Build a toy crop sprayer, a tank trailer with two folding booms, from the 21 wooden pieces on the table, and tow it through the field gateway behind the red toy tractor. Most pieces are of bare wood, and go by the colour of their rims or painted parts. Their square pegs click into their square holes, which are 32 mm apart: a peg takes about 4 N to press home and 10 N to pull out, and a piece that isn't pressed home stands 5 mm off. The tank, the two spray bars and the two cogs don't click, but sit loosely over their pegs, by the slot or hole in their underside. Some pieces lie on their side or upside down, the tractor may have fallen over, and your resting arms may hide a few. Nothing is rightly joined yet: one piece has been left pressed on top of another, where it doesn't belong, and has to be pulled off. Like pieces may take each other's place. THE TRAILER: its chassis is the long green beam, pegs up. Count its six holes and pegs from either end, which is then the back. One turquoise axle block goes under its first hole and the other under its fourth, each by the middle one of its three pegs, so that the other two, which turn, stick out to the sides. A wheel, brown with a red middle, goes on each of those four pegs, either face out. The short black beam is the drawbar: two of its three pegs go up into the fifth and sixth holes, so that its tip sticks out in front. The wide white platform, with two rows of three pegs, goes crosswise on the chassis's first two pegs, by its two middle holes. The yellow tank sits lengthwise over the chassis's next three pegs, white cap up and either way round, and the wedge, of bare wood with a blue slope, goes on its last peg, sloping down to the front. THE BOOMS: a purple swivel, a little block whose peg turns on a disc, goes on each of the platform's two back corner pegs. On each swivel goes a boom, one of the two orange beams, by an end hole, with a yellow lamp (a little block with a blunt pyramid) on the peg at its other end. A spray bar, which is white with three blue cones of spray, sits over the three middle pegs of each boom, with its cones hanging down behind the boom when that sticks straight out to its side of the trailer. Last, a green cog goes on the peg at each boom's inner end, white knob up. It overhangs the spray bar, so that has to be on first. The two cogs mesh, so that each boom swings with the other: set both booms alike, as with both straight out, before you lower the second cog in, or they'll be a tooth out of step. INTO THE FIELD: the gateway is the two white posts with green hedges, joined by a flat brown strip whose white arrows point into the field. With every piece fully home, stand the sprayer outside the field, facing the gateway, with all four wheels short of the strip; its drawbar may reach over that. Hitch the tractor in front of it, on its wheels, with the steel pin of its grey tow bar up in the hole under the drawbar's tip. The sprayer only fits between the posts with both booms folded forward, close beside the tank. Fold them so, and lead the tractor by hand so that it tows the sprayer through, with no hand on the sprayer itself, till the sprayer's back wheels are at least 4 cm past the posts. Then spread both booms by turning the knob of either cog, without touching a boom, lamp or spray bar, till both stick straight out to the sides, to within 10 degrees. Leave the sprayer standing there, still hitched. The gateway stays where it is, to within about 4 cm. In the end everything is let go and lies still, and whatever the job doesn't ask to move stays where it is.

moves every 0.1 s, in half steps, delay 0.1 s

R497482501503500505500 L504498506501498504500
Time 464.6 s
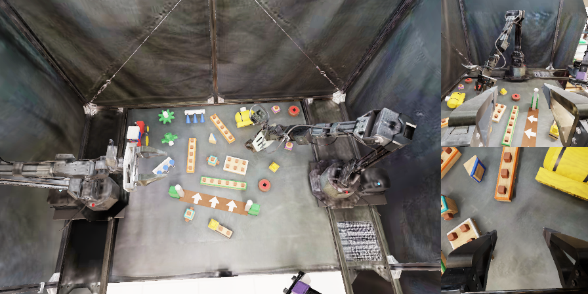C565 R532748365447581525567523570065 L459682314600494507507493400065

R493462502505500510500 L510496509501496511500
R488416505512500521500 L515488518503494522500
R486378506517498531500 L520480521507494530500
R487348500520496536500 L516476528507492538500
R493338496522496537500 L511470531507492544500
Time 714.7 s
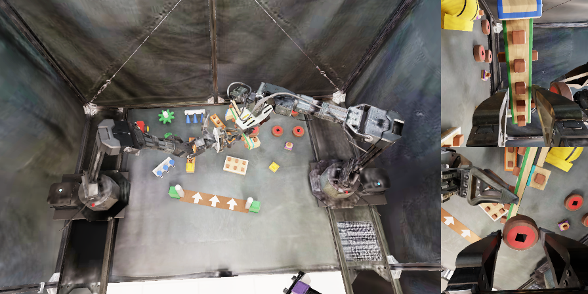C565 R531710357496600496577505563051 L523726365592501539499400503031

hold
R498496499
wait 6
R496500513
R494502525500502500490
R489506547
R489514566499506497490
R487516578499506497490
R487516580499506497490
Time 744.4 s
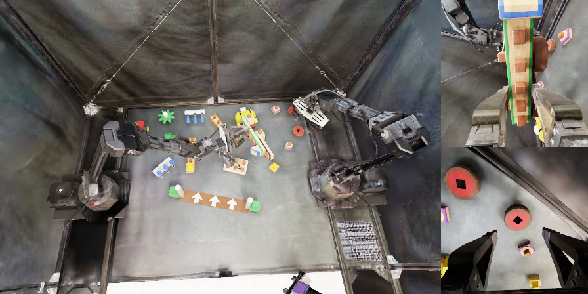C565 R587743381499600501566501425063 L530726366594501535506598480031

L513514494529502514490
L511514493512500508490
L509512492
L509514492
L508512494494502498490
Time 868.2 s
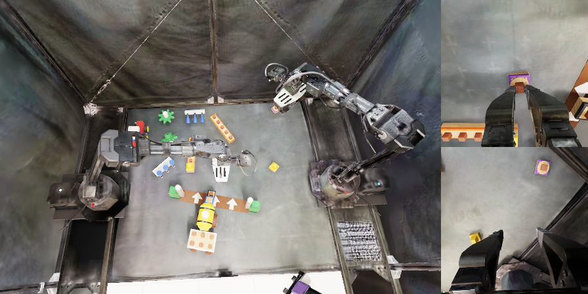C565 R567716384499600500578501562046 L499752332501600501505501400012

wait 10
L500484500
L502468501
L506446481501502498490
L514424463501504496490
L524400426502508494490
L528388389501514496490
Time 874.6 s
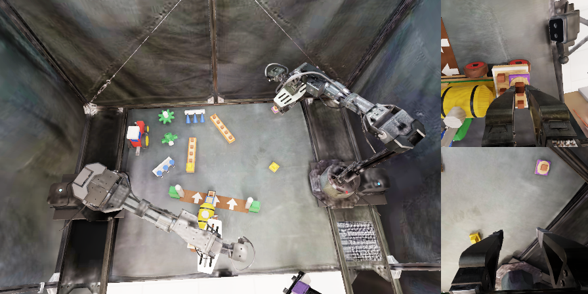C565 R567716384499600500578501562046 L491730258502600501483501401012

L497504501
hold
hold
L499502502
L499504502
hold
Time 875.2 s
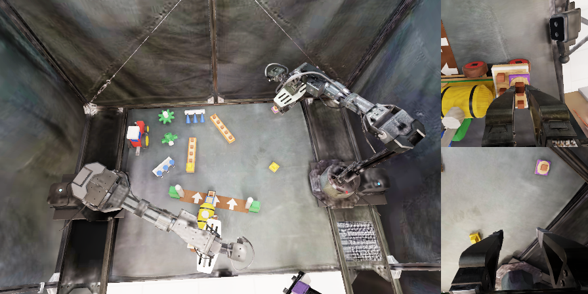C565 R567716384499600500578501562046 L490731258502600501483501401012

L502502501
hold
L502504501
L502504501
L502504501
L504506501
L502510501
L502510501
L502510501
L501510503
L499510502
L499510502
L500508500
L499510502
L499508502
L499508502
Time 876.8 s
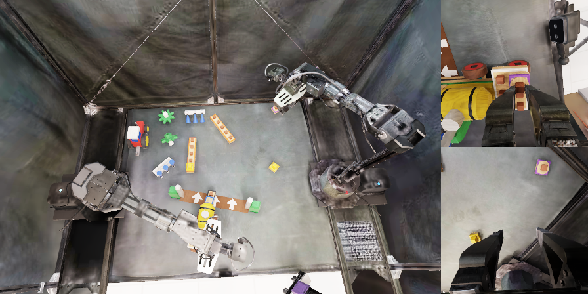C565 R567716384499600500578501562046 L491731258503600501483501401012

hold
hold
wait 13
L501500498498500499514
L500500500498500499509
L500500500500500500506
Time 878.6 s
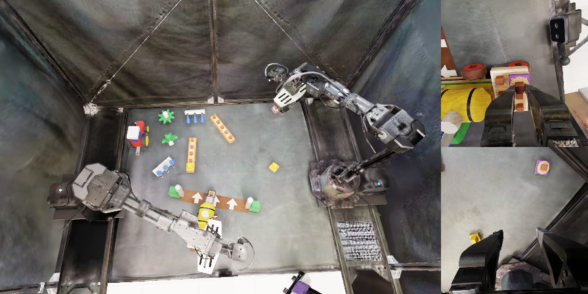C565 R567716384499600500578501562046 L491732258502600501483501401017

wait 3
L501504503
L501512504
L499518504501500503500
L498520506
L496524505503500505500
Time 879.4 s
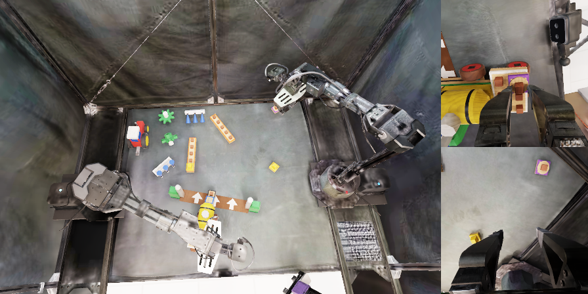C565 R567716384499600500578501562046 L491733258502600500483501401021

L494528504502500507500
L494526504502500507500
L494522504
L496520507
L494520504
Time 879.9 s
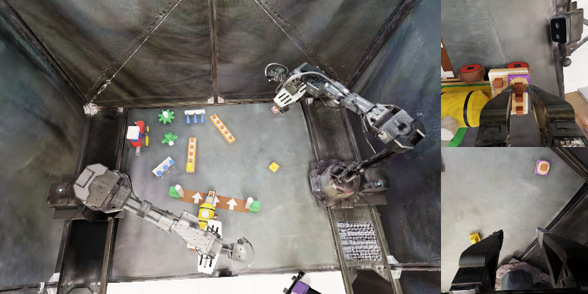C565 R566716384499600500578501562046 L491734258501600500483501401021

L499510504502500501500
L503498503501500498500
L503494503
L501492504
L503488503
L501486503
L503484503
L504486501
L506486500
L506488500
L506488500
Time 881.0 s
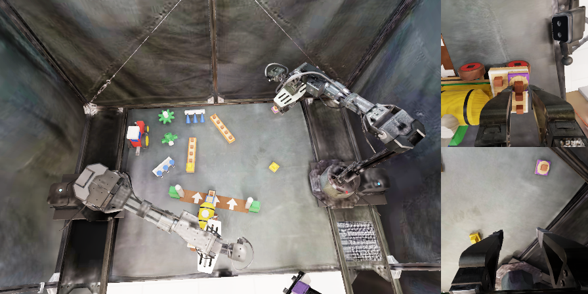C565 R566716384499600500578501562046 L490734258501600501483501401021

L507488498
L507488498
L504490501
L502492501
L503492499
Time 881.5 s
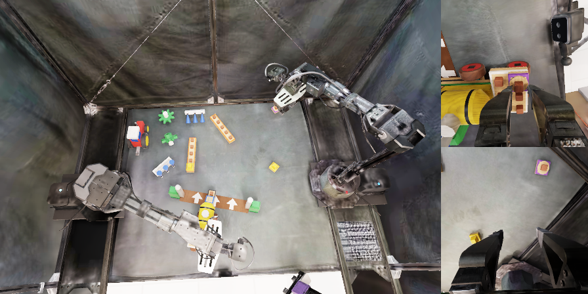C565 R566716384499600500578501562046 L491733258501600501483501401021

L500494500
L500496500
hold
hold
hold
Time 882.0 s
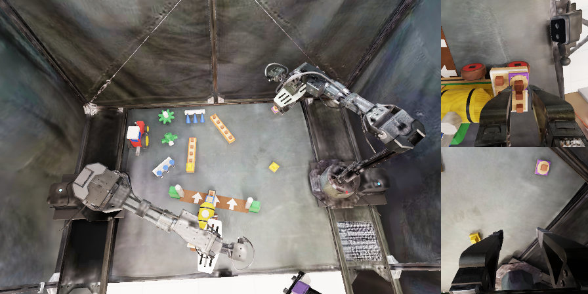C565 R566716384499600500578501562046 L491732258502600501483501401021

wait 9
R500504500499510502492 L500500500500500500508
R504506499499520502492 L498500499500500500508
R508512501501538503495 L500500500500500500505
R513516498503556505500
R518520497502570507500 L500490500
R520520498504578508500 L498480499
